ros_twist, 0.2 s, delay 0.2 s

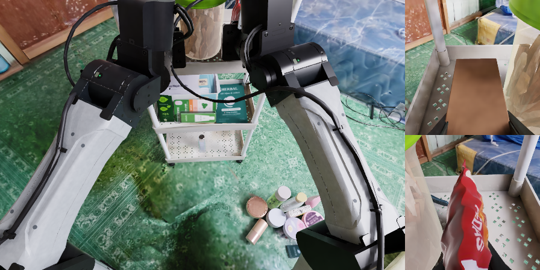R 498 -76 615, 93 7 -35, 7 -100 0, 17. L 468 97 621, 95 9 -31, 10 -100 0, 40. Camera 54 -1 900, 52 1 -85, 2 -100 -1

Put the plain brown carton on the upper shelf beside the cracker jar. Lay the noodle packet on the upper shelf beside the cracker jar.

right_twist: {linear: {x: 0.014, y: 0.010, z: -0.057}, angular: {x: -0.05, y: 0.10, z: 0.01}}
right_gripper: {position: 0.011}
left_twist: {linear: {x: 0.016, y: -0.003, z: -0.030}, angular: {x: 0.00, y: 0.04, z: 0.00}}
left_gripper: {position: 0.035}
